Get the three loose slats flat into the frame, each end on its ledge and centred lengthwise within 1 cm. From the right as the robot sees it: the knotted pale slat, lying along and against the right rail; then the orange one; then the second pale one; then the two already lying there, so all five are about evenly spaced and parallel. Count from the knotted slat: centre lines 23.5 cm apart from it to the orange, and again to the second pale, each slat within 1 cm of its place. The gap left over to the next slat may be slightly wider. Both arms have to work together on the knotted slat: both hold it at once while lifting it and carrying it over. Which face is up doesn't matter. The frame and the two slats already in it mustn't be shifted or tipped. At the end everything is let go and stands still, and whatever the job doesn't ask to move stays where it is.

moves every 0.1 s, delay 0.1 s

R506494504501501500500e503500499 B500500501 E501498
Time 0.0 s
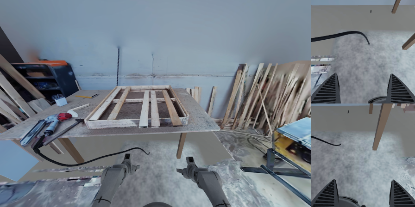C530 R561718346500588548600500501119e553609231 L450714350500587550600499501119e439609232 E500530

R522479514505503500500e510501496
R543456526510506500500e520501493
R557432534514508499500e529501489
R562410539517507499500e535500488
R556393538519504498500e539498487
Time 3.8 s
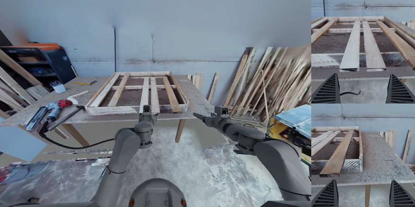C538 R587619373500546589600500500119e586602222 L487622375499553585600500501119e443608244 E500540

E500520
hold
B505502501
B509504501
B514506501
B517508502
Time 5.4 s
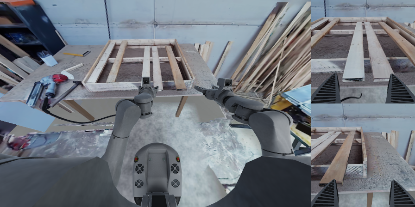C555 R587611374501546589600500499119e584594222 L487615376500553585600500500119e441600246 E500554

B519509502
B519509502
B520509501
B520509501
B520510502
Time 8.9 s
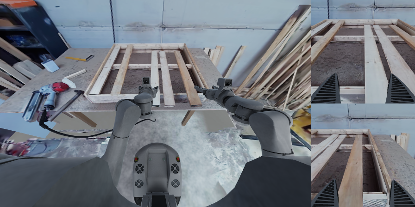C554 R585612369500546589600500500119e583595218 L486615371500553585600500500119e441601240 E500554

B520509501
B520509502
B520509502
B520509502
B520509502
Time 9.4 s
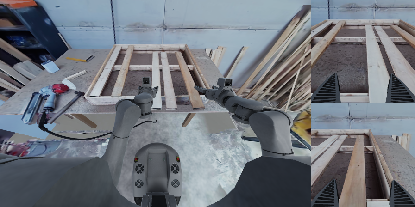C554 R589616373501546589600500498119e585599221 L489619376501553585600500499119e442605245 E500554

B519509501
B519510501
B519510502
B520510502
B520509502
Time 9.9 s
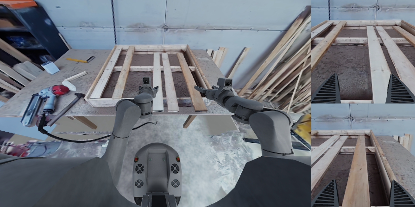C554 R587616373500546589600500500119e586599221 L488619374500553585600500500119e443605243 E500554

B520509502
B520509502
B520509502
B520509501
B520509501
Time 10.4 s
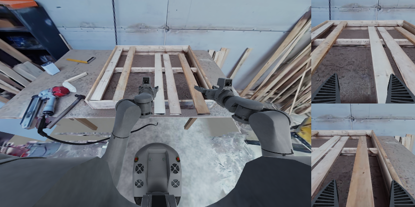C554 R585614376500546589600500499119e583597224 L485618378500553585600500500119e440603247 E500554

B520509502
B520510502
B520510502
B520510502
B520509502
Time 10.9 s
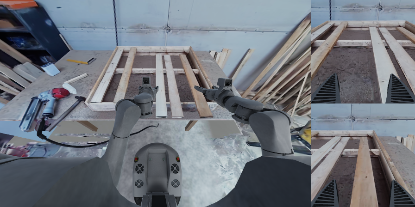C555 R586615374499546589600500502119e586598222 L486618373498553585600500502119e443604242 E500554

B519509501
B519509501
B519509502
B520509502
B520509502
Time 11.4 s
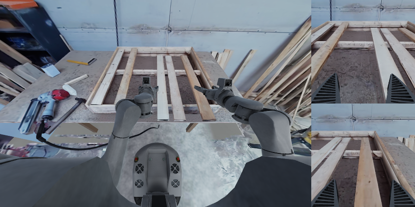C554 R588615373500546589600500500119e586598221 L488618374500553585600500500119e443604243 E500554

B520509502
B515507501
B511506500
B506504500
hold
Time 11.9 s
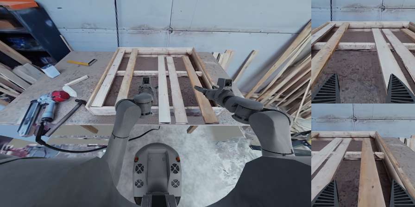C554 R584613372499546589600500501119e584596220 L484616372499553585600500501119e441602241 E500554

hold
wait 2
R498502503e502500503
R491506512499498502500e504502512
R480511524498496504500e506504527
R474515534497495505500e508504540
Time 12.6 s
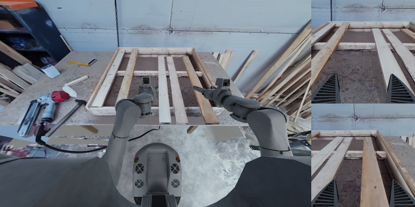C555 R581620372499548588600502500119e581600221 L484620372501553585600500499119e438606242 E500554

R472517542495495504500e511502551
R475516547494495503500e514498560
R481513550494495501500e515492564
R492512550493497499500e516486566
R505508548492499497500e517479566
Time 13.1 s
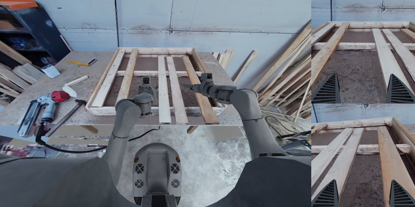C555 R567632392487558581599509509119e587599246 L484620372501553585600500499119e438606242 E500554

R520503546492501496500e518473563
R534497542492503495500e517469557
R545491537493506494500e516467549
R550486531495507494500e515468539
R549485524496507495500e512471530
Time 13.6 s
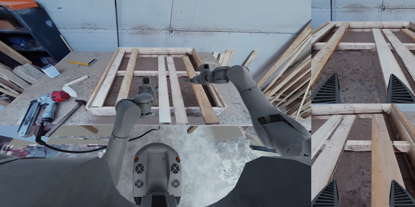C555 R579637409494571570600504504119e595587273 L484620372501553585600500499119e438606242 E500554

R540486516497506496500e509477521
R525488510499504498500e506486513
R511493505e502494505
R502498501
hold
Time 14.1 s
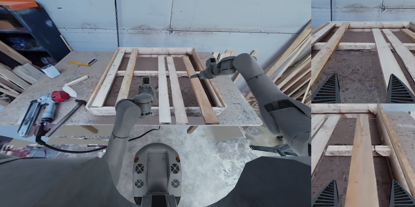C555 R592633415502574568600500497119e599579281 L484620372501553585600500499119e438606243 E500554

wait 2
R499505502500500500489 L504502504499500500500
R499510504500500500489 L507503508498500500500
R499512506 L509504511
R499510506 L510503512498500499500
R499510506 L511503512497500499500e521499511
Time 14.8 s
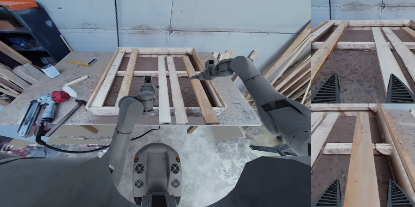C555 R592637416503574567600499497107e598580281 L487622375501555584600500499119e441606246 E500554

R499509506 L510502510e520499509
R499510506 L510502509498501499500
R499511505 L509503510498500500500
R499512505 L510503511498500500500
R500510505 L508502510498500500500
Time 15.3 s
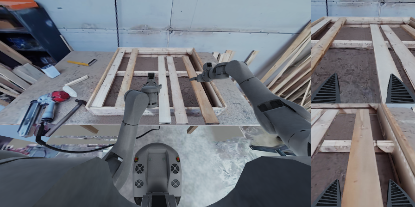C555 R592643417503574567600499497107e596580281 L491624381502558581600499498119e448605252 E500554

R499507504 L505501508498500500495
R499504503 L504501506499500500495
R499501502500499500465 L506502507498500500500
R500499502500499500465 L508503510
R502498502500500499484 L510503511498500500500
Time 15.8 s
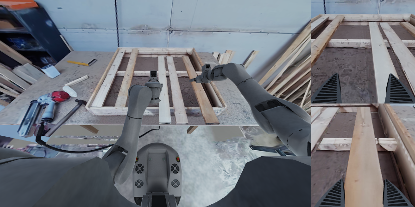C555 R592646418502574567600500497089e595581282 L494625384502561579600500498114e452604257 E500554

R502497501501500499484 L509502512498500500500
R502497501501500499484 L509502512498500500500
R501497501 L507502510
R495497502 L507502510498500500493
R490497502 L507502511498499500493
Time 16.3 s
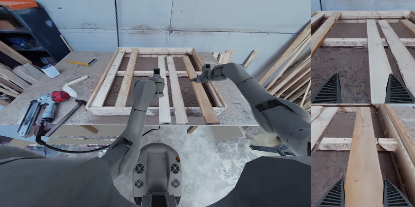C555 R592646418502574567600499498089e595581282 L499627390502564577600500497112e455601264 E500554

R484498502 L509502511498500500500
R483498501 L508502512498500500500
R483498500 L509502513498500500500
R483498500 L510501512498500500500
R487498501 L506500509
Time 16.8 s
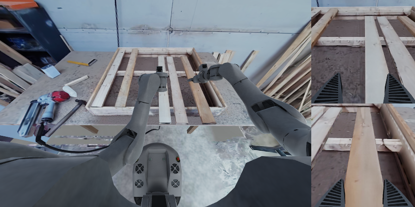C555 R586646419503574567600498497089e592582283 L503629395502567574600500497106e459598270 E500554

R486498501 L506500509498499500500
R485498501 L507502511
R482499501 L510501512498500500500e502491517
R482499501 L508502512498500500500e500490517
R482499500 L508501513498500500500
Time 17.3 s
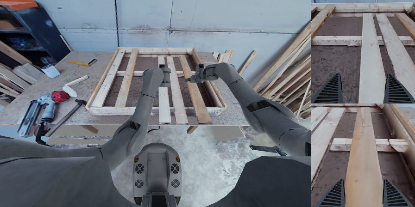C555 R580646419503574567600498497088e589584283 L507631400502570572600500497106e462594277 E500554

R481499500 L510502513498500499500
R486499500 L509500509
R491499500500500501519 L510500508499501499495
R496499500500500501520 L511502509498501499495
R497493499500499501516 L510500508
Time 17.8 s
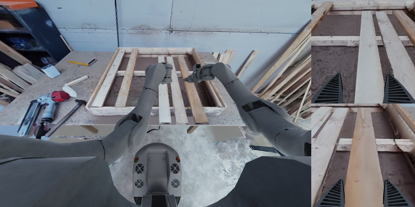C555 R575646419503574567600499497097e587585284 L510633405502572569600500497103e463590283 E500554

R498487499 L509499506499500499500
R500486499 L508500505e497493510
R500486499 L507500504e496494510
R500487499 L500500505499500500500
R500492499 L501500503
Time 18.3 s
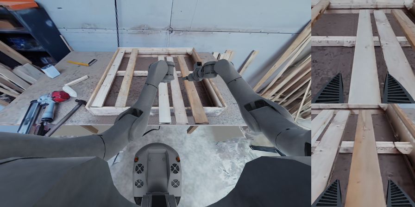C555 R574641418502574567600499498106e588584284 L513633407502573568600499497101e463587288 E500554

R500493499501500500494 L502500502
R500492498501500500494 L504501500
R499494496e508498496 L504500500
R499494496501500500500e509498496 L504500501
R502492499 L504500501
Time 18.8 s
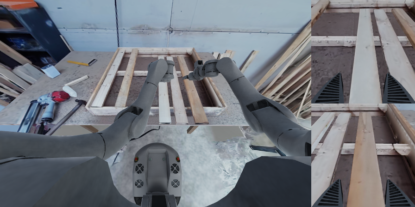C555 R574637417502573568600499498099e589584284 L513633408502574567600500497101e462586289 E500554

R500495498 L504500501
R500495498 L504499501
R500496498501500500500 L504499500
R500497498 L504499500e497497505
R500497498 L504500500e496497505
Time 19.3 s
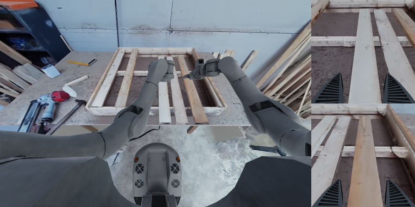C555 R574634417502572569600499498099e591583283 L514633408503574567600499497101e462585290 E500554

R500496499 L497501502
R500497498501499501500
R500498498e506499496 L501500501
R500498498
R498498498 L502500500
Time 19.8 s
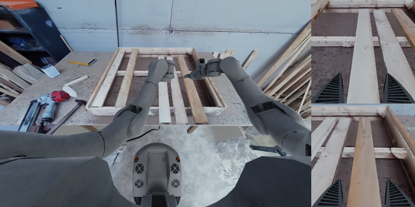C555 R575633416502571570600499498099e592583281 L514633409503574567600499497101e462585290 E500554

R499499499
R500499499
R499498498501500500500
R499497498 L500500501499500500500
R500498498
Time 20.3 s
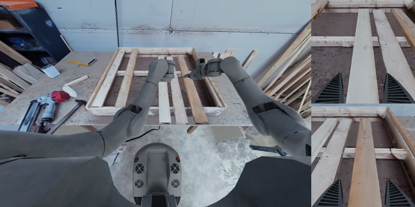C555 R574632415502571571600499498099e593583281 L514634409503574567600499497101e461584291 E500554

R501497499
R500498499 L502500499
hold
hold
hold
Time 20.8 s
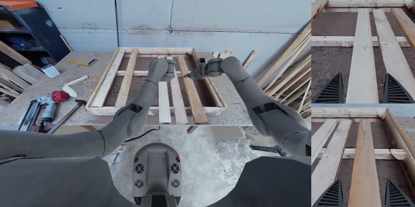C555 R574631415502570571600499498099e593584280 L515633409503574567600499497101e462584291 E500554

hold
R496501497e499503497
R485503491502498500500e496509490
R471505482503496500500e493518480
R462508472504495501500e489524471
R460505464505495501500e486528462
R462503456505496502500e484529454
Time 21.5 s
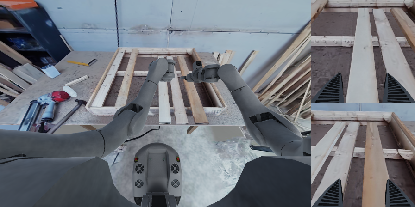C555 R563630408498566575600499503099e590591271 L515633409503574567600499497101e462584291 E500554

R470498452505498502500e482527448
R481493450506500501500e482523444
R492489451506502501500e483518443
R501488454505504501500e485513446
R507488460504504500500e487508453
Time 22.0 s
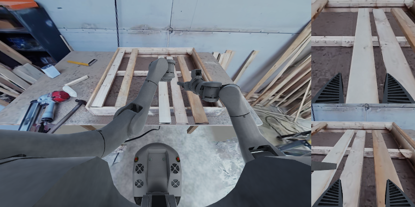C555 R555624387498556583600500503099e582602248 L515633409503574567600499497101e462584291 E500554

R509489468503504499500e490504463
R505494480502503499500e494502476
R503499491e497501489
R501500498
hold
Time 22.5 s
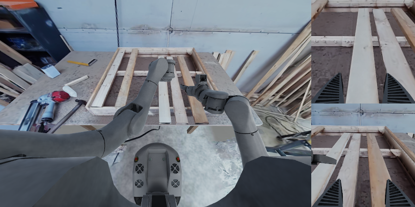C555 R557620376502553585600499498099e578604234 L515633409503574567600499497101e462584291 E500554

R500498501
R500498501
R500498501
hold
R496502499e498501499
R487512493498499500500e489503493
R472524484496499500500e477505487
R459530476495499500500e466505479
R450530471495500500500e458503474
